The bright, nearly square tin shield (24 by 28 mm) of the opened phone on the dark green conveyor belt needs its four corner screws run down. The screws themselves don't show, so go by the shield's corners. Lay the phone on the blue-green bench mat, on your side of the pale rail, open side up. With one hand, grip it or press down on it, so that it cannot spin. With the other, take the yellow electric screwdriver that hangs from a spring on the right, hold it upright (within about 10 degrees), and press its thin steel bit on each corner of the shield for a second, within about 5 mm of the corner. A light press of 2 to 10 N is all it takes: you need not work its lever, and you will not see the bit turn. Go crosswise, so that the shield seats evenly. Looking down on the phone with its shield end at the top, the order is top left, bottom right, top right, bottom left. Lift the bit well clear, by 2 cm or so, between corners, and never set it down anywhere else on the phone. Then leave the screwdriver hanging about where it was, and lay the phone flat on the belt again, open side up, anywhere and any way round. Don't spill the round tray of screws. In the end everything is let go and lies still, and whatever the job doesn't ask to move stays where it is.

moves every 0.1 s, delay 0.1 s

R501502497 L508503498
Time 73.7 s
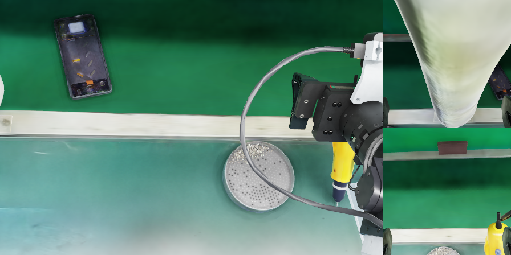C567 R568638324494557582600504504098 L432634320496552586600502504098

R502504494500500499500 L516506496500499500500
R502507489499500498500 L527512492500498499500
R502510485499500497500 L532513490501495499500
R501511483499500497500 L530511489503492499500
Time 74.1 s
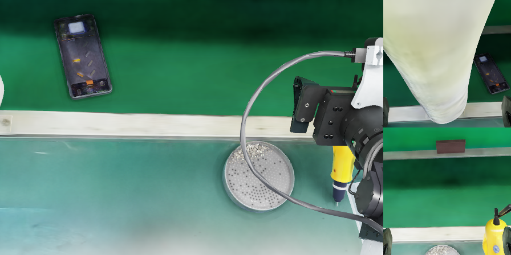C567 R568639323496558582600503503098 L440638319500554584600502499098

R502512483499500496500 L526512494503489499500
R502512483498500496500 L522514499504487499500
R503513483498499496500 L521516502504485498500
R502510487498499497500 L510509504504485498500
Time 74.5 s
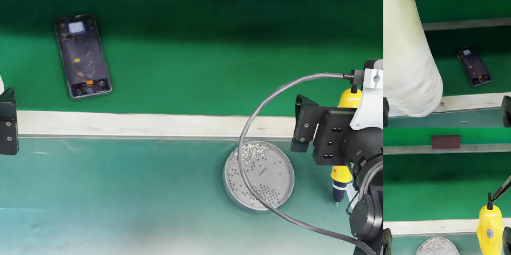C567 R570642317500557582600499501098 L455644316502554584600502497098

R501511488498498497500 L510508508505485498500
R500513490498498498500 L513511511505486498500
R501516488498498497500 L524518511505489498500
R500512490499498498500 L519514510504490498500
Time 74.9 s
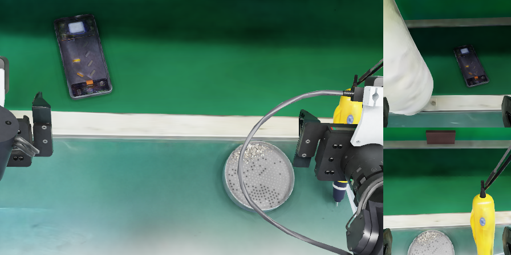C567 R572644313503558581600496499098 L463650317496554584600503503098

R501513491499498497500 L518513512505489497500
R502515493499498497500 L519513514506489496500
R503518492499498497500 L525518515506491496500
R501513495500498497500 L518512512506492497500
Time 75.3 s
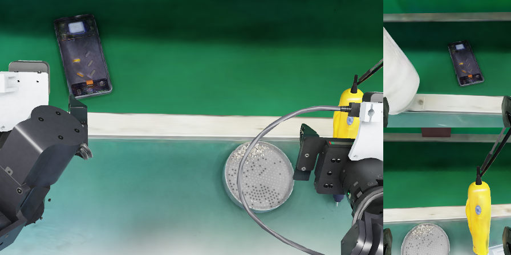C567 R573649310506559580600494498098 L471658320492554583600504508098

R501511495500497497500 L514513518506492497500
R502512496501497496500 L511514524506492496500
R503515495501498496500 L514521529506493497500
R502511497501498497500 L510516522505495497500
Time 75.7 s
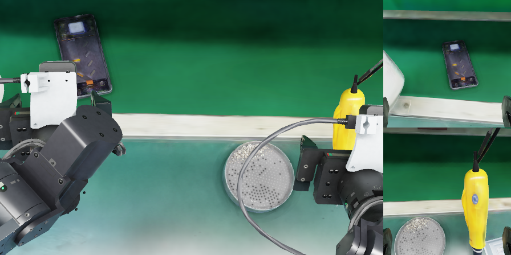C567 R575654308508561579600491497098 L477665325489553584599503512098

R502508498502497496500 L508514525505495497500
R504507498502497496500 L507513529506494496500
R504512496502498495500 L509521535505494497500
R502508498502497496500 L507519528504496498500
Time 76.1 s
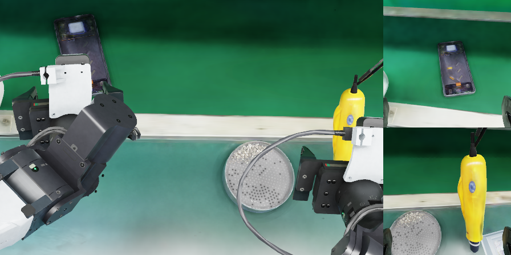C567 R577658305510562578599489495098 L480673332486552584599501515098

R502508499502497496500 L506518529504496498500
R505508500502497495500 L506517531505497497500
R506512499502497495500 L508522536504497497500
R504508501502497495500 L508517530503498498500
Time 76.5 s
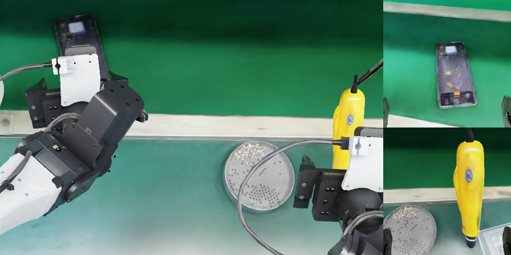C567 R579663304513562577599487495098 L481682341482552584598501520098

R506506503502497495500 L507513532504499497500
R508506505503497495500 L507509536506499496500
R510509505502497495500 L506513542506498496500
R508507505502497495500 L505511534505498497500
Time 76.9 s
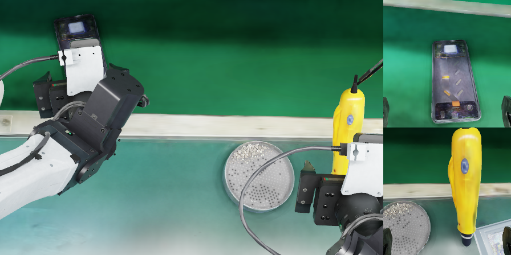C567 R581667303515563577598484494098 L481690349480552583597501523098

R508506507502497495500 L505512532504499497500
R509506508502497495500 L505510530505499497500
R510507507502498496500 L504512531505499497500
R510506506502498496500 L502513527504499498500
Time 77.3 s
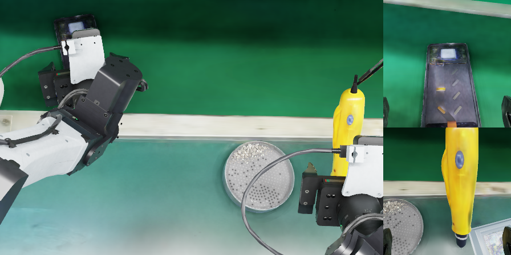C567 R584670304517562576598481495098 L481697357479551583597499525098

R508503506502498497500 L502509522503499498500
R506502506502498497500 L503505519504500498500
R504501506502498497500 L503503517503500498500
R504502505502498498500 L502505514
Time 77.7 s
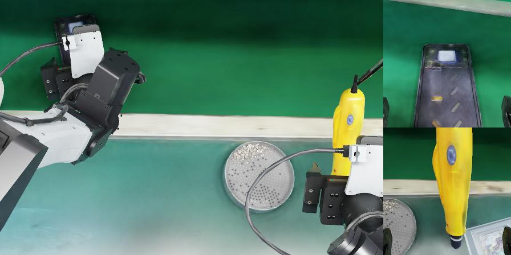C567 R586672304518562576598479494098 L481702362479550584597498526098

R504502504502498498500 L501505513
R504502504502498498500 L501505512
R503502504502498498500 L501506512502499500500
R502502505502498498500 L501505511
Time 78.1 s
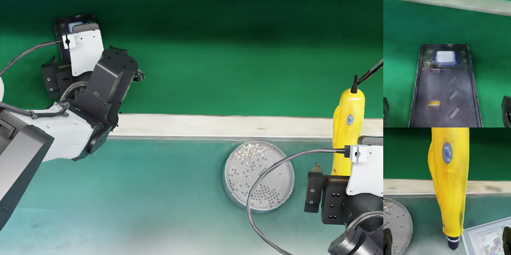C567 R587673305519562576597478494098 L481704364479550584597497526098

R501500505502498498500 L501503510
R501500504 L500500508
R501500503 L500498507
R501500503 L500498507
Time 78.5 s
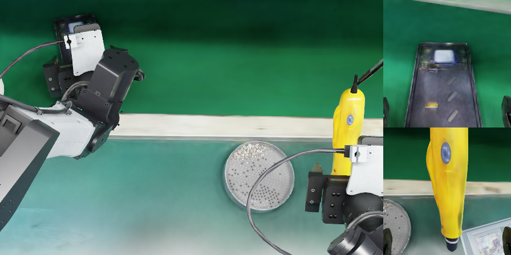C567 R588673305520561576597477494098 L481706365479550584596497526098

R500500503 L500499506
R500500502 L499499505
L499500503
hold
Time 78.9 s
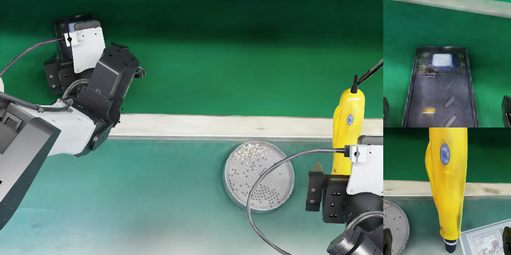C567 R588673305520561577597476494098 L481705366479549585596496526098

hold
hold
hold
hold
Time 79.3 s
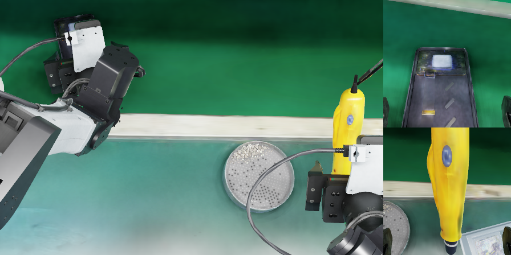C567 R588673306519560578597476495098 L481705367479549585596496526098

R506512507 L499505500
R512524515501499499500 L500510501499500501500
R515527517 L500511501
R514520522503500498500 L499514499497500501500
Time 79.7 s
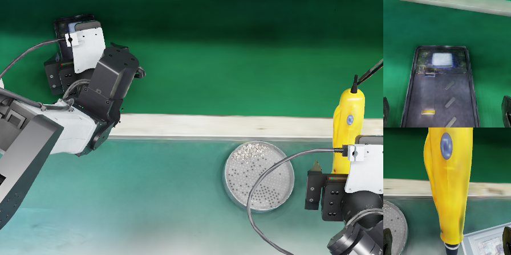C567 R589679307517562576597478496098 L481707367478549584596497526098

R514508527505501495500 L499514498497500501500
R514504529505502495500 L499514498497500502500
R515505527504504495500 L498516497496500502500
R516502522504505496485 L498515496497500502500
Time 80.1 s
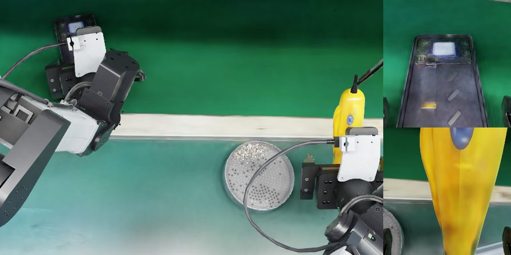C567 R590687315514562577598478500098 L481712366477552583596500526098

R515500518504505496485 L498513496497500501500
R513497513504505496477 L498512497497500501500
R510496511504504496485 L498511497
R508497507502503497492 L498511496497500501500
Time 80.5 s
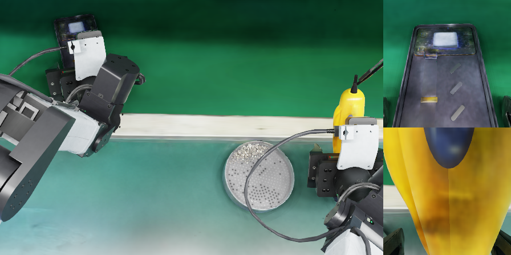C567 R593690320516561577597478498073 L480715366477553582596501527098

R506497504501503498500 L498510495497500502500
R505497502501503499460 L497510494496500502460
R504496501501503499460 L498510494496500502460
R504496501501503499460 L497510494496500502460
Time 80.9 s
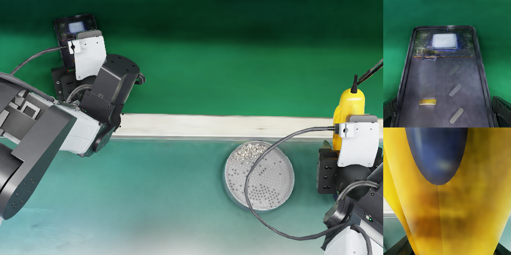C567 R594690321517561578597476497045 L481715367477552582596501527080

R503497501501503499462 L498510494496500502460
R503497501501502499462 L498510494496500502460
R502497501501502499462 L498510494496500502460
R502497500 L498507495496500501490
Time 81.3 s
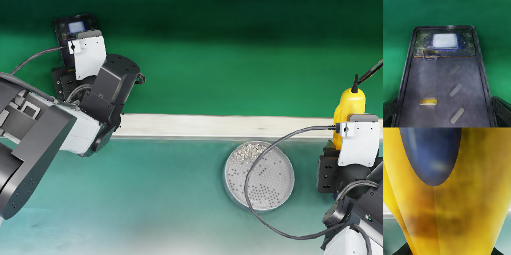C567 R594690321518561577597476496039 L481715367477552582596501527079

R502497500 L498505495497500501490
R500489500 L499495496
R499482501 L499486496
R495465503 L499470496
